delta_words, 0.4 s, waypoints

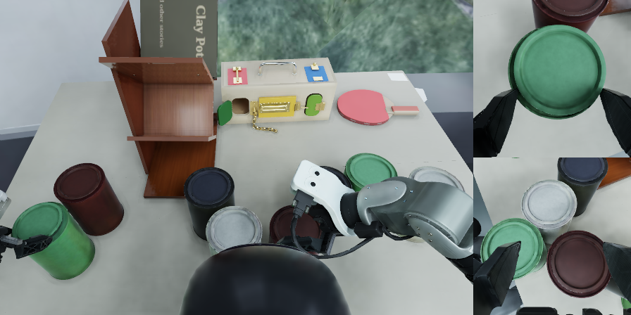R 74 462 261, -65 70 29, 42 1 91, 80. L -389 522 277, 18 78 60, 97 -3 -25, 79. Camera 674, -2 76 65, 100 3 0

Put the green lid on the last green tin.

R right 0 tipaway 0 open 1 L tipaway 0 open 2
